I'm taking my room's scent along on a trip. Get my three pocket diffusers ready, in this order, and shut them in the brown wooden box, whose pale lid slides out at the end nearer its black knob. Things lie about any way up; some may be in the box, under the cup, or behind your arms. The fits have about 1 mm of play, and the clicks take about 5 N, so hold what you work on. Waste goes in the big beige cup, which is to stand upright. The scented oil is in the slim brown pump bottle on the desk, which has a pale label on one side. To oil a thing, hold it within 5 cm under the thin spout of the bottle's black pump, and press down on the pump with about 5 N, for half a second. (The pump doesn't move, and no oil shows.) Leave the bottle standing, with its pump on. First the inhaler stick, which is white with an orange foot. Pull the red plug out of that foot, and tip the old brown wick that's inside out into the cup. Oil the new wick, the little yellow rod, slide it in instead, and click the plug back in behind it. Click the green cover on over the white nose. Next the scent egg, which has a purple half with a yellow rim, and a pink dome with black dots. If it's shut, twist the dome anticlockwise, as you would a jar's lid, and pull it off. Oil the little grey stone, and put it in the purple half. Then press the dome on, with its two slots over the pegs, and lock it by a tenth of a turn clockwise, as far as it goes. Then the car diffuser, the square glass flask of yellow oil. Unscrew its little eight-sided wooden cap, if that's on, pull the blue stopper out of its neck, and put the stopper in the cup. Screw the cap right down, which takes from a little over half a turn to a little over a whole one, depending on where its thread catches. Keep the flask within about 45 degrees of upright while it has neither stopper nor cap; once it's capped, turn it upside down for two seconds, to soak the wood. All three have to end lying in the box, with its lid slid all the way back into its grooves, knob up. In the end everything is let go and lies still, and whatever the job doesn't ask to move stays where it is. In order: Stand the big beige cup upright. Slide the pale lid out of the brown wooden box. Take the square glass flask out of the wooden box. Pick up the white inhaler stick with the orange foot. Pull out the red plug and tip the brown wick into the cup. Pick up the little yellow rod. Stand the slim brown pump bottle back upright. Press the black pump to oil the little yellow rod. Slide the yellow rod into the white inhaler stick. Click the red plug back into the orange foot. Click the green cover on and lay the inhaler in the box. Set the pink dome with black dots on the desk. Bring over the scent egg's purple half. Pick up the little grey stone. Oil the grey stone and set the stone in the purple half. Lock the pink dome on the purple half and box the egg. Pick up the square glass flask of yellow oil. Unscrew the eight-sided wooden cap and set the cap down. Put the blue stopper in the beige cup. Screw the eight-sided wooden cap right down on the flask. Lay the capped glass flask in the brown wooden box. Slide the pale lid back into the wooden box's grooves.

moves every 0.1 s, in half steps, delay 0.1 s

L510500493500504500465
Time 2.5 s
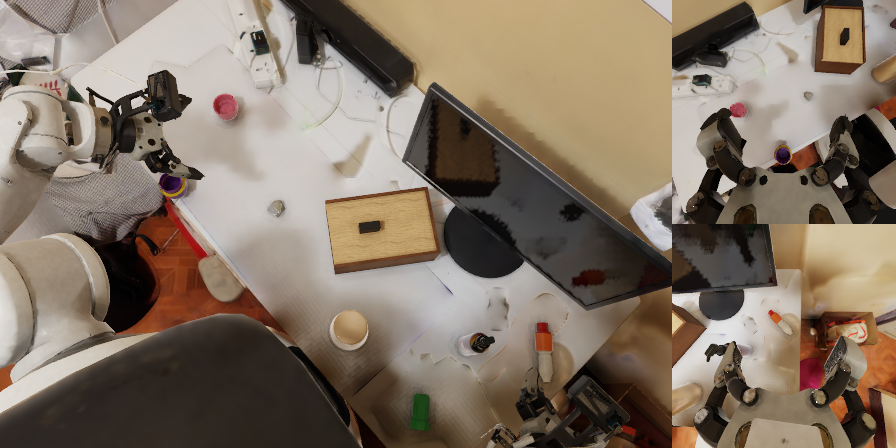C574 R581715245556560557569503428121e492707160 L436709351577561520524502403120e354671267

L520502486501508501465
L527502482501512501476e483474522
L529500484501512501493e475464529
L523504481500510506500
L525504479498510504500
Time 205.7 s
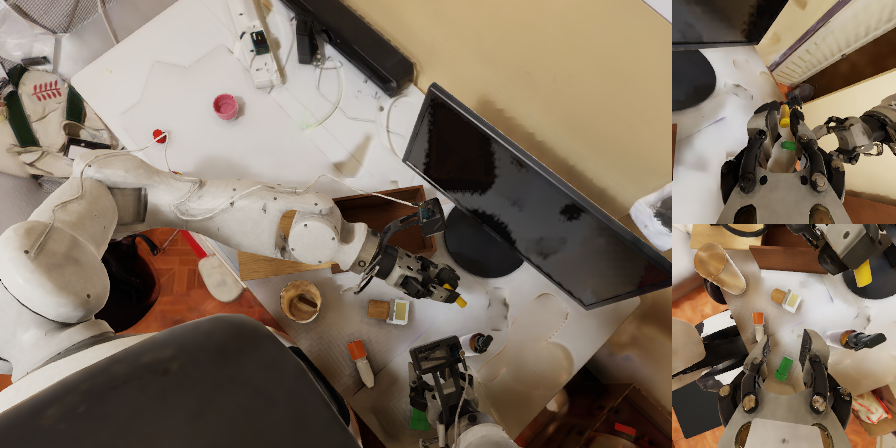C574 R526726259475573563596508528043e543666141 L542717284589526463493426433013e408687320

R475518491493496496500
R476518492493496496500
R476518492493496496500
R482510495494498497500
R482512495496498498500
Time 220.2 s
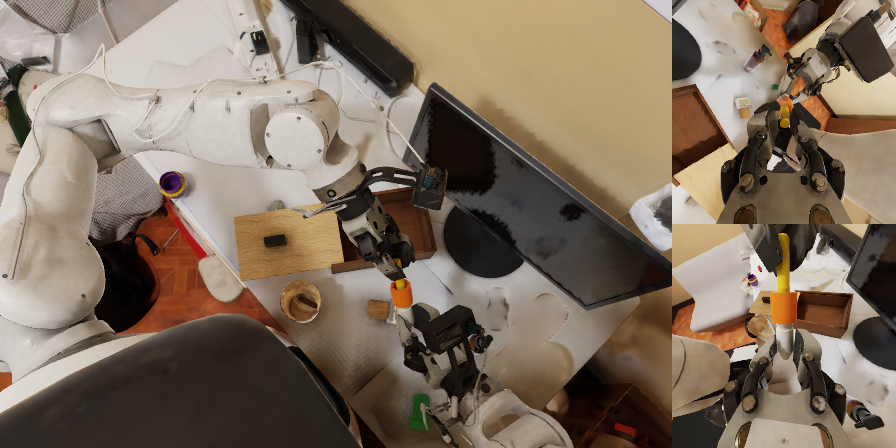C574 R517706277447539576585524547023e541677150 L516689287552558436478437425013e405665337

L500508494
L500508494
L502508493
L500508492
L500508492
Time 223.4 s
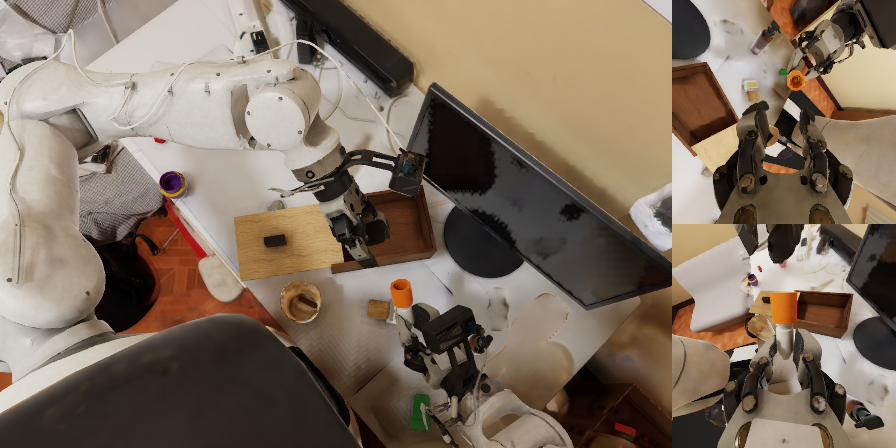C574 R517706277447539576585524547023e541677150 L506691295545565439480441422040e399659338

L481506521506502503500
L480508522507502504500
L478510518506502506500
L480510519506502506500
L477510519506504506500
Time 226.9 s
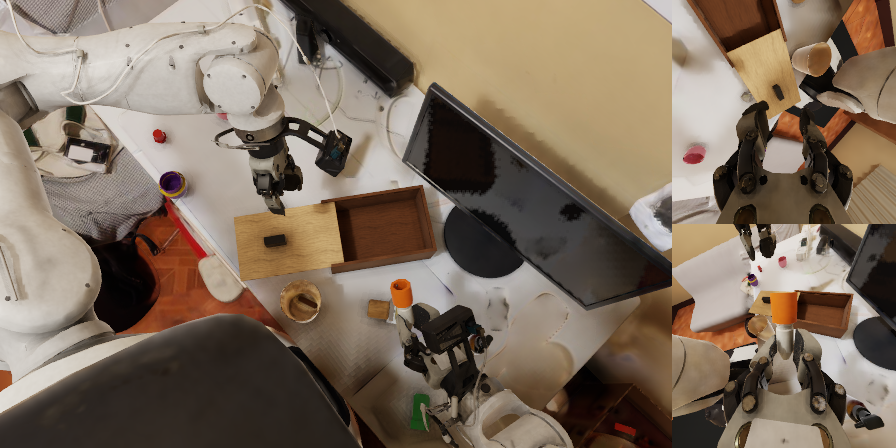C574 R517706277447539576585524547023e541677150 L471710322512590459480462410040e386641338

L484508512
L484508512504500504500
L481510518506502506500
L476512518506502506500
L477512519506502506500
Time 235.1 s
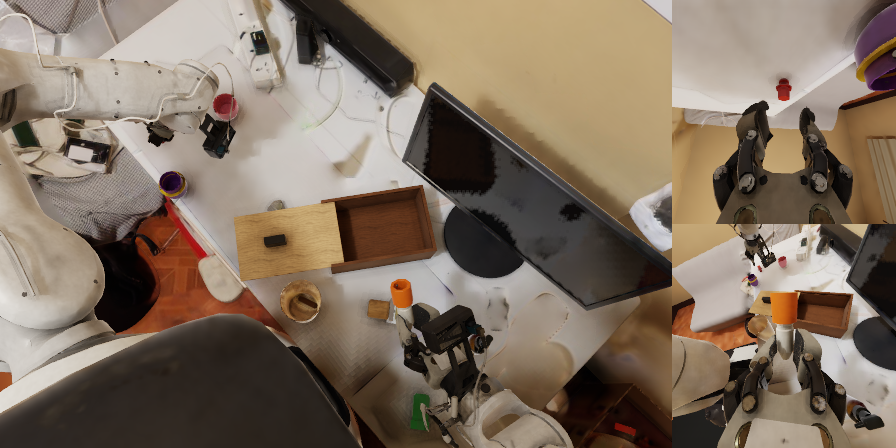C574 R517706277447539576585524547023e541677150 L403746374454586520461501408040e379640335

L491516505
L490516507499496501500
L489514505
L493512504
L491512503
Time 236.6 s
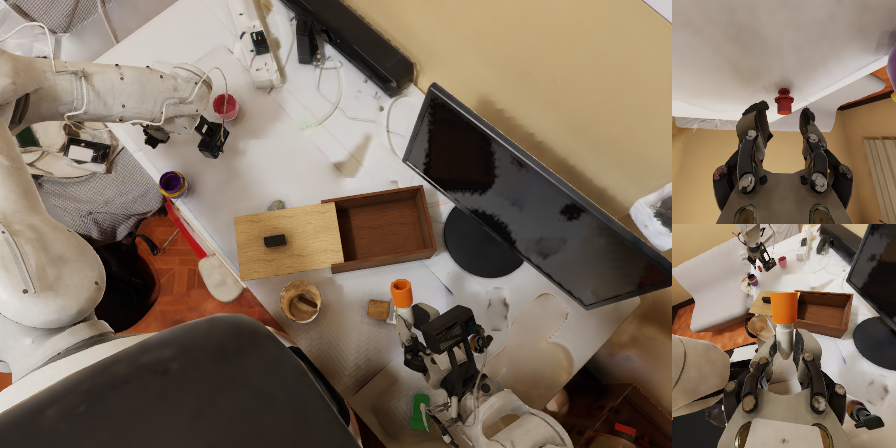C574 R517706277447539576585524547023e541677150 L398754376453586518464500407040e381643336

L494510503
L494510503
L494510503
L499506501500500500460
L500502500501500499460
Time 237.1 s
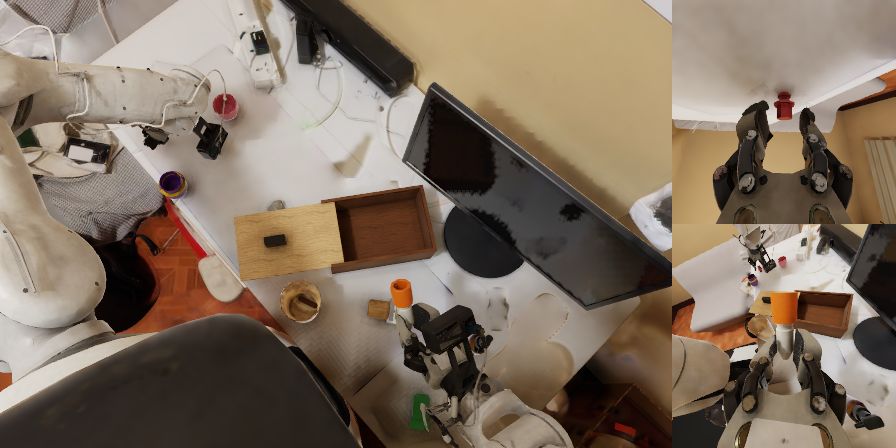C574 R517706277447539576585524547023e541677150 L397756377453586518464500407034e381644336

L500500500501500499473
L499500499500498500482
L500500500500498500482
L500500500500500500482
hold
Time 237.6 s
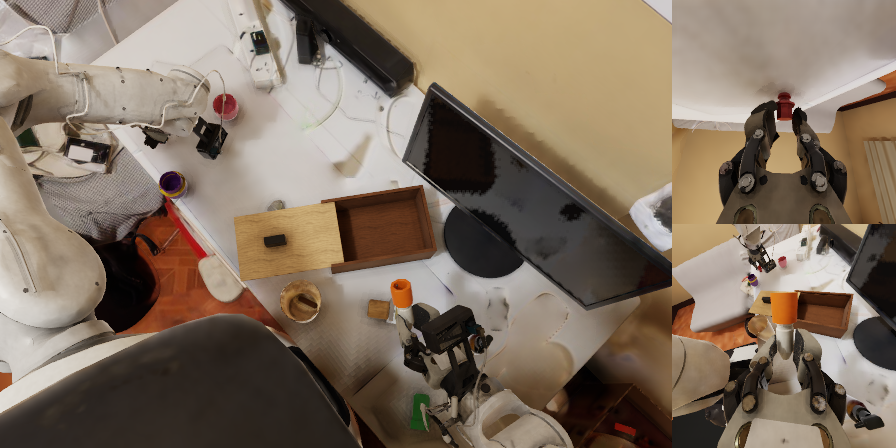C574 R517706277447539576585524547023e541677150 L397756377453586518464501407020e381644336

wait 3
R497502503 L500488500
R496502504500498497490 L500476500
R494504506 L500468503
R496502504502498496490 L504474504
R496502504 L510478499499498499490
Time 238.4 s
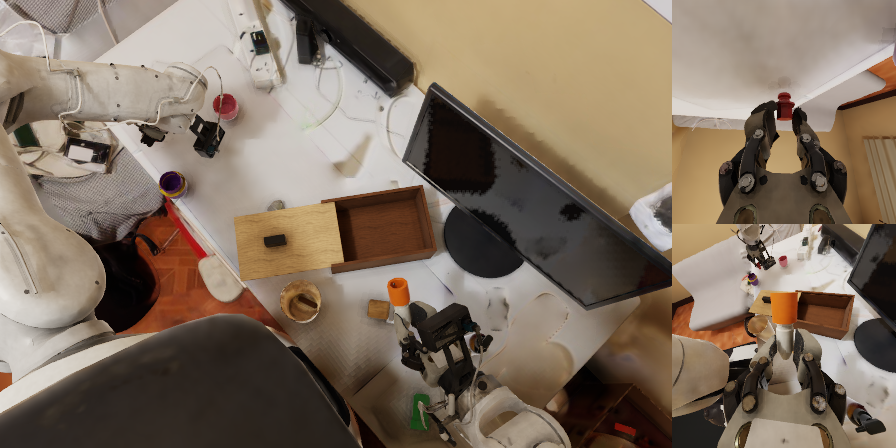C574 R516706278447539575585523548023e541677151 L396753376453586518464500407020e380642336

R496502504502498496490 L516476493
R494502506 L519472493499498496490
R493502507502498496490 L517472492497498494490
R493502507500498494490 L516470493496498496490
R491502505500498494490 L519472493
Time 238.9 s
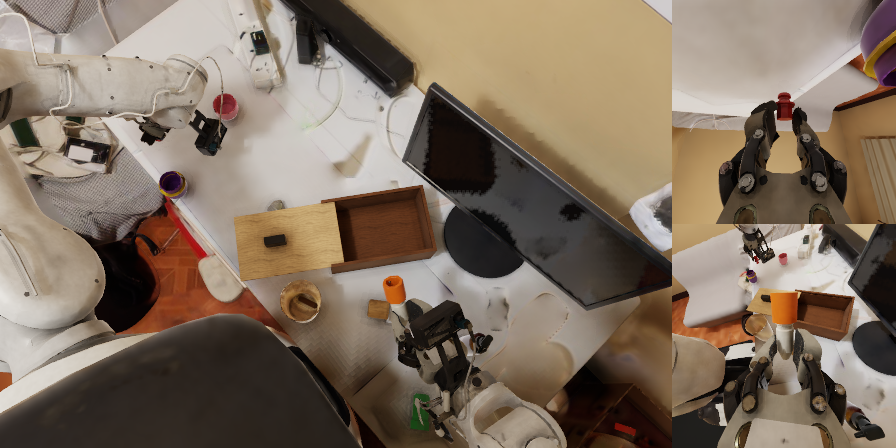C574 R514707279448541575585519549023e541678152 L399747374454588515466498406020e378638335

R494500503 L514480497
R496500504 L516486493497498494490
R496500504502500496490 L519486488496496493490
R496502504 L526484486496496493490
R493502504502498496490 L526484486496498496490
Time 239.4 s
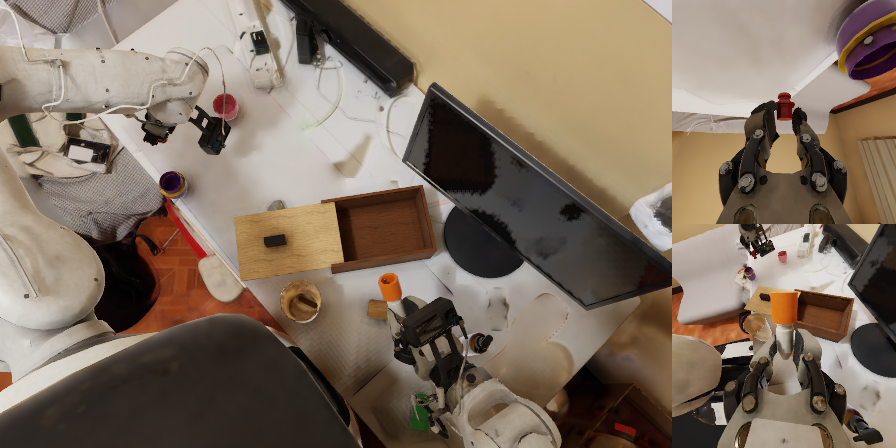C574 R513707280449542575585516550023e541679153 L403743371457590511467496406020e377636334

R493502504 L524484488496498496490
R493502504500498497490 L524484485494496494490
R496502504502498496490 L524484485494496494490
R496502504 L523484486496498493490
R497500503 L516488493
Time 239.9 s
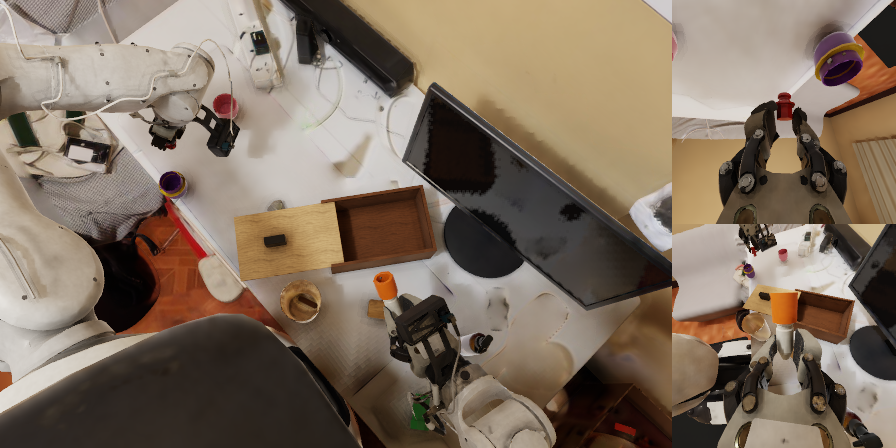C574 R512708281449543574585513551023e541679154 L408740366460592505470492405020e377636334

R496500504500498497490 L516488493497498497490
R496502504 L521486488496496496490
R496502504502498496490 L527484485496498493490
R496502504 L526484484496498493490
R493500504500498497490 L523484486496496496490
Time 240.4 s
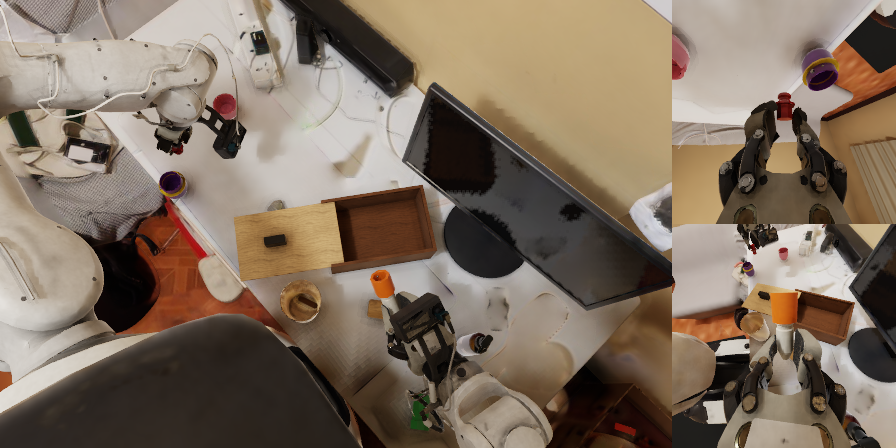C574 R511709282449544574585510552023e541680156 L412738362464593500471489405020e376635334

R493502504500498494490 L523484486496496496490
R494502506 L527486485494498494490
R494500506502500496490 L527486485494498494490
R497500503 L519490493
R496500501 L519490491499498496490
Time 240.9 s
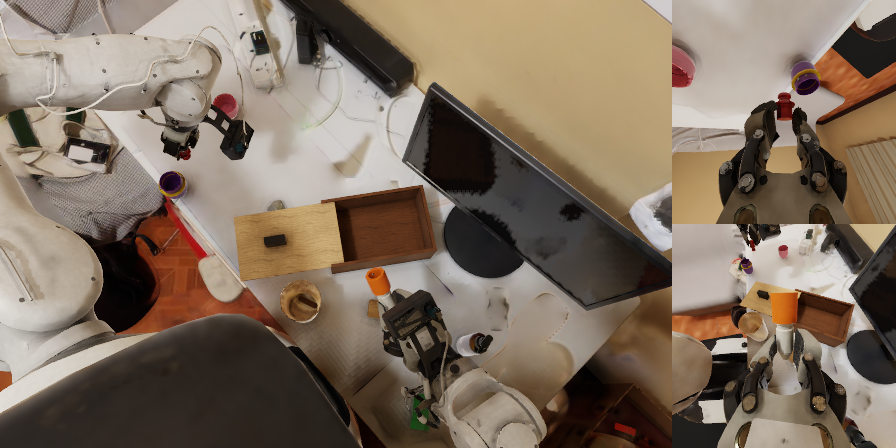C574 R510709283450545574585507553023e541680157 L417735358467594495474486405020e376634334

R494502503500498497490 L522486485497498494490
R493502504 L524484485494498494490
R494502506500498497490 L523484486494496494490
R496502504500498494490 L524484485496496493490
R496502504 L524484485496498493490
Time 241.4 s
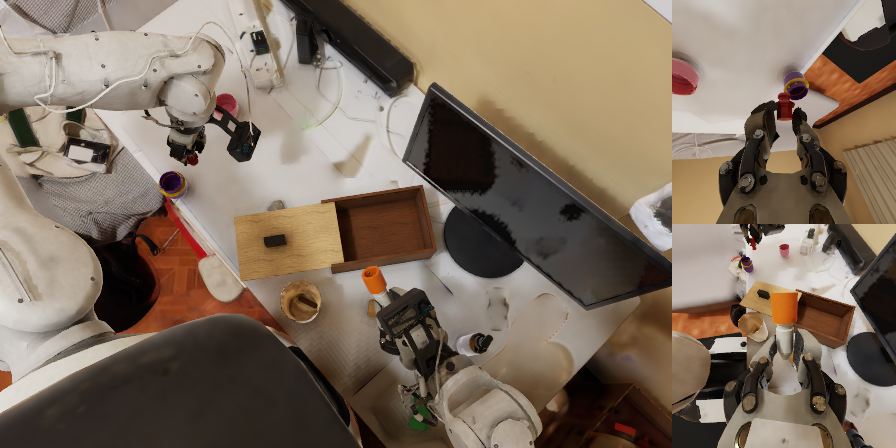C574 R509710284450547573584505554023e541681158 L422733353471595490475482405020e376634334

R496500504502498496490 L523484486496498496490
R494500506 L523484486496496496490
R496500504 L519490491
R497500503500500497490 L519490491497500494490
R497502503502498496490 L523486486494498494490
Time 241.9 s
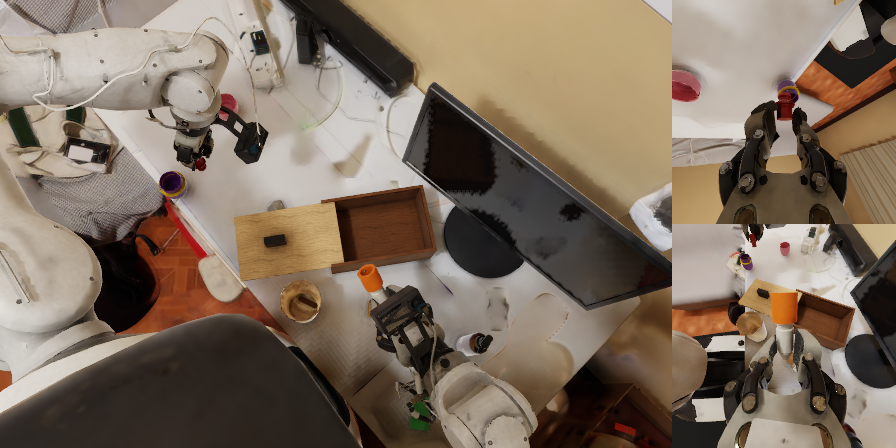C574 R508710285451548573584502555023e541681159 L426730350475596486477480405020e376634334

R493502504 L526484484494498494490
R493502504500498497490 L524484485496498496490
R497502506500500494490 L526486484494498494490
R497502506 L526486484496496493490
R493500504500498497490 L526484484496496493490
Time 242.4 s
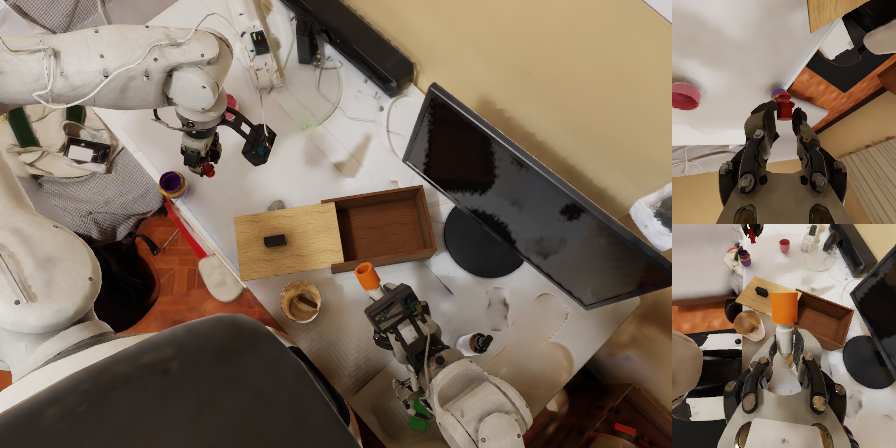C574 R507711285452549573583499556023e541682160 L430727346478596480478476405020e377634334

R494502503500498497490 L526484484494498494490
R497500503 L516488493
R497502503500498497490 L517490492497498497490
R496502504502498496490 L522486485496498496490
R496502504 L526484484496498493490
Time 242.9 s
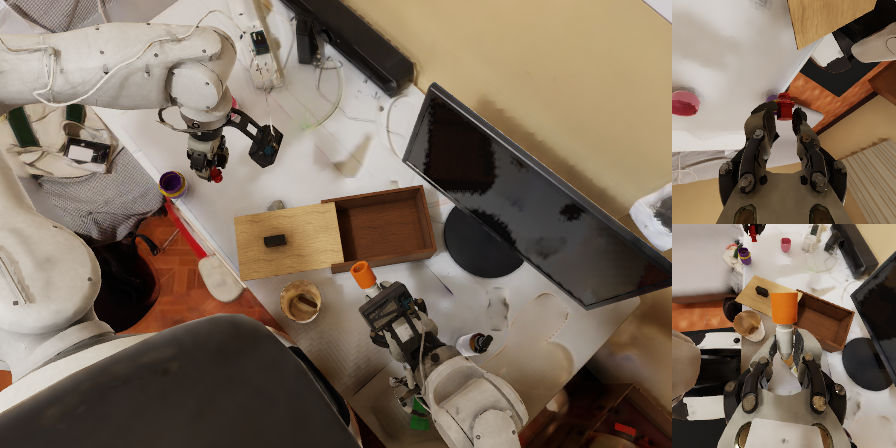C574 R506711286452550572582497557023e541682161 L435725341483595476480472406020e377634335

R496502504502500496490 L526484484496498493490
R494502506 L524486482494496494490
R493500504500498497490 L524484482494496494490
R493502504499498496490 L526484484494498494490
R496502504500498494490 L526484484494498494490
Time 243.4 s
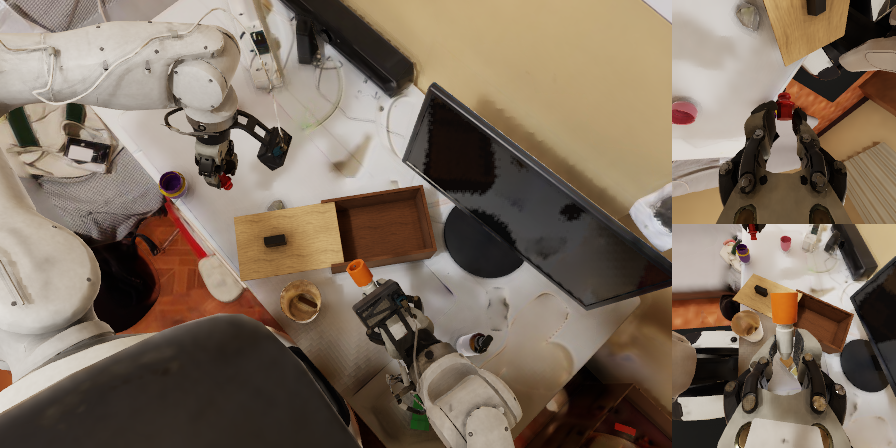C574 R505712287453551572582494557023e541683162 L440722337488595470482468407020e378634335

R494500503 L516490490
R496500501 L516490490499498496490
R496500504500498497490 L522486485497498494490
R494502506 L527484482494498494490
R494502506502498496490 L526484484494498494490
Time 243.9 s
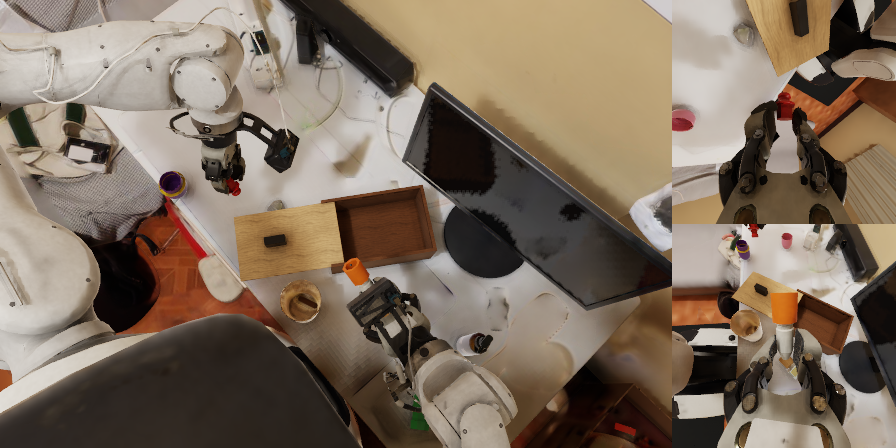C574 R504712288454552572581492558023e541683163 L444720333491594467482466408020e378634335

R497504503 L526484484494498494490
R496502504502498496490 L524484482494496494490
R496502504 L524484482496496493490
R494502506502498496490 L524484482496498493490
R498502504 L516488490
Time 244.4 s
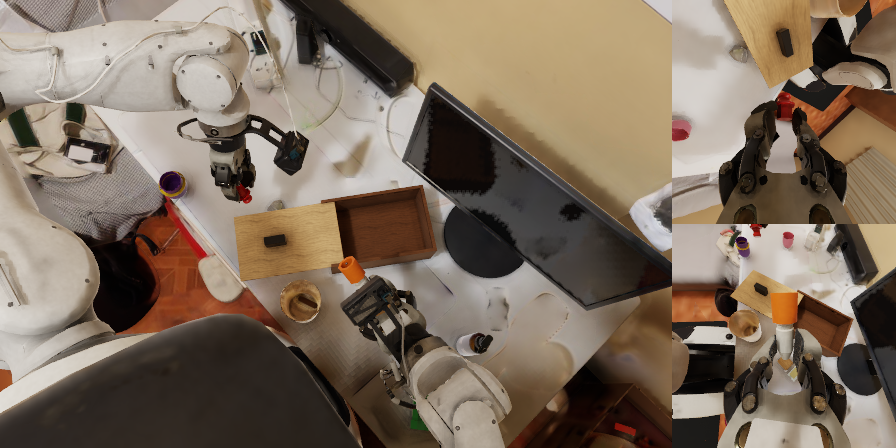C574 R502713289454553571580489560023e541683165 L450716328497592462483462409020e379635336

R497500503 L519490491496498496490
R498502504500500497490 L522488485494498494490
R497504506500500494490 L526484484494498494490
R496502504 L526484484494496494490
R494500503500498497490 L526484481496498493490
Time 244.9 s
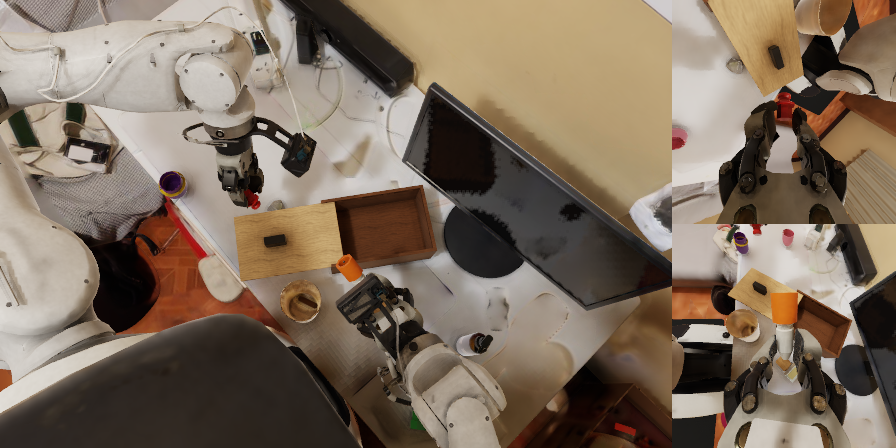C574 R502713290455554571579486560023e541684166 L454714325501591457484458411020e380635336

R494500506502498496490 L524484482496498493490
R494502506 L526484481494498494490
R496502504500498497490 L524484482494496494490
L517488489496498496490
R498502504500500497490 L516488490496498496490
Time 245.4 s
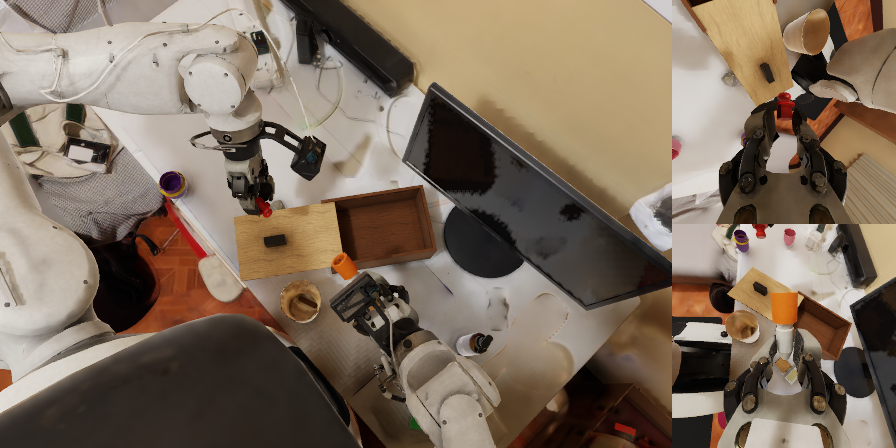C574 R500713291456555571578484561023e540684167 L459711320506588453485455412020e381636337

R497504503500500494490 L522486485496498496490
R496504504 L526484484496498493490
R493502504502498496490 L526484481495498491490
R496502504 L524484482494498494490
R496502504500498497490 L523484481494498494490
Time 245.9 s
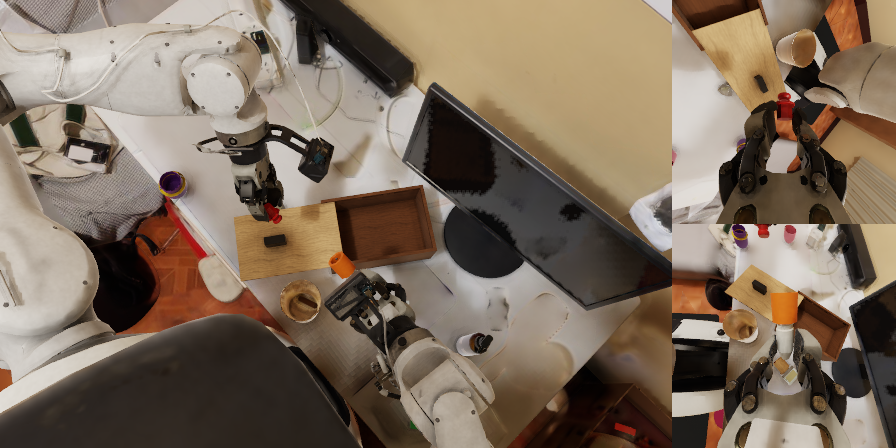C574 R499714291457556571577481561023e540685169 L464708316510586450485451414020e381636337

R497500506502498496490 L524482482494498494490
R497502506 L524484482494496494490
R497502503e493508504 L517488489
R497502503500498497490 L516488488497500497490
R496504504500498494490 L520486483496498496490
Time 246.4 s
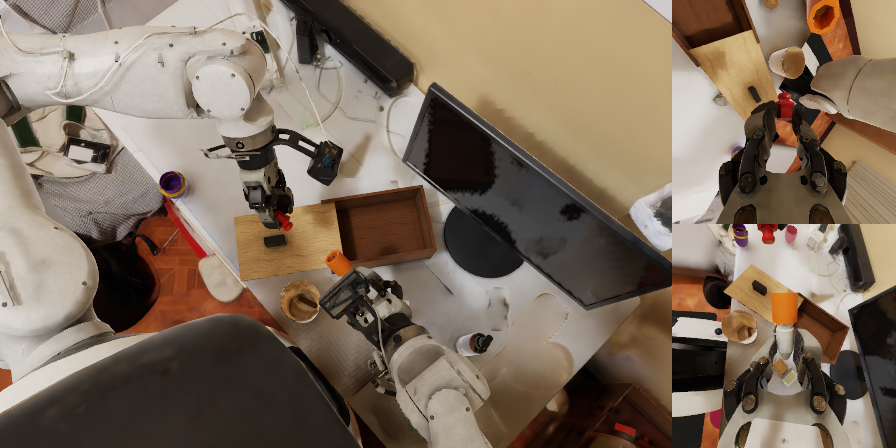C574 R498714292458557571575479562023e540685170 L468706312514583446485448416020e383637337

R494504506 L523486481496498493490
R494504506500500497490 L523486484496498493490
R497504506500500494490 L522488482494498494490
R498504504 L520488483496498496490
R496502504500498497490 L517488486496498496490
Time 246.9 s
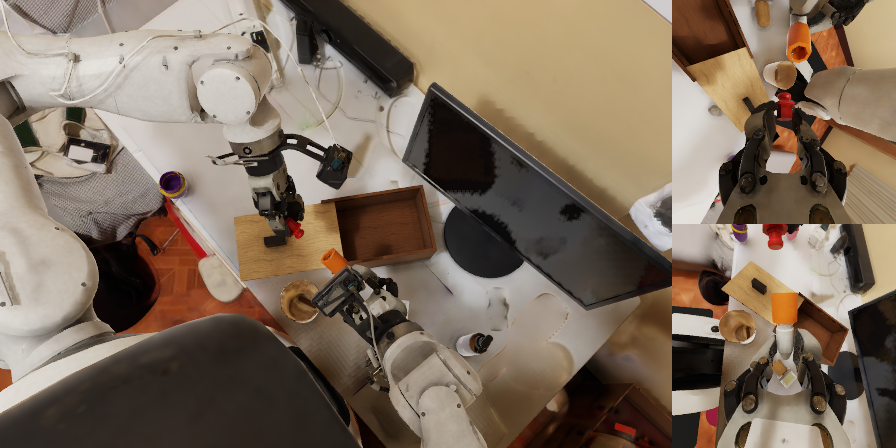C574 R497715293459558570574476563023e539686171 L473703308519580444485446417020e384638338

R497502503 L514490489
L513494490
L514494489497500497490
L516494490
L513496493
